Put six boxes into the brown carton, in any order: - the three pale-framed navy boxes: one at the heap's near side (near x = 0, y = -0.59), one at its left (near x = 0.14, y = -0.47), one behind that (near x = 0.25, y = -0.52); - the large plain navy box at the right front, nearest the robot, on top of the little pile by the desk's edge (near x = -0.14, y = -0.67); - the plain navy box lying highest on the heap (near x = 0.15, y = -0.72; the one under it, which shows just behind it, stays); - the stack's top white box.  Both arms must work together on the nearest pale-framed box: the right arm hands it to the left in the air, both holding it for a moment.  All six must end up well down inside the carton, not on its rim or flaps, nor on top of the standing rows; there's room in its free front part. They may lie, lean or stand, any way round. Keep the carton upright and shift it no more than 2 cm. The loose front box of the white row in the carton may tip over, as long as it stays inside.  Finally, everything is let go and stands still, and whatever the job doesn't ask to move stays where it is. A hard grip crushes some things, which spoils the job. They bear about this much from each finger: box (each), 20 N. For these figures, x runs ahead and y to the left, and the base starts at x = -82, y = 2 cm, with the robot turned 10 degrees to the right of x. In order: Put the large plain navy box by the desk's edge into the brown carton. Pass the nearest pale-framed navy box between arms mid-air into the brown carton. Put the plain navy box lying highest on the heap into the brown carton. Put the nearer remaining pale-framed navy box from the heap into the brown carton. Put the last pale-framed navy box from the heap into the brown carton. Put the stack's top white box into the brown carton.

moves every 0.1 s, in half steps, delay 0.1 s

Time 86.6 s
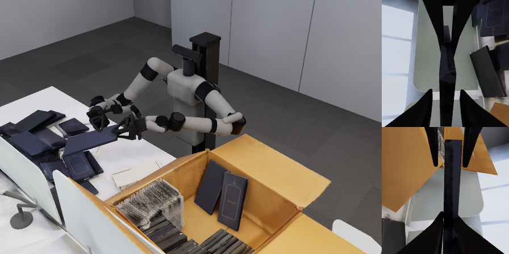C535 R408742585530518406474407473010e411777707 L421739580405529493526593527029e549748613

L500502500500500500492
L500502500500500500492
L500502500500500500492
L500502500500500500493
L500502500500500500495
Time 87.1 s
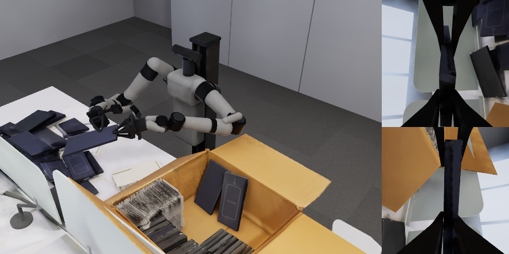C535 R408742585530518406474407474010e411777707 L421739580405529493526593527013e549748613

R500504500501498501540
R499504501501498501540
R494502511500500500537 L501500499
R494498522500500500518
R488498536501502499508 L513496496500498497500
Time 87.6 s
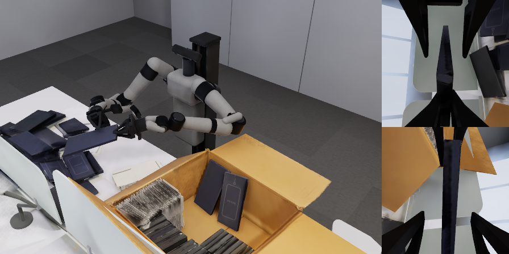C535 R409741585530518406474407474055e411777708 L421739580405529493527593527010e550748613

R473506545503506497500 L523492492500496494500
R459518539506518492500 L541486483500494489500
R461528529509524489500 L551474481500492486500
R464534518507530487500 L560468479499490484500
R462540512509536486500 L563468482500490483500
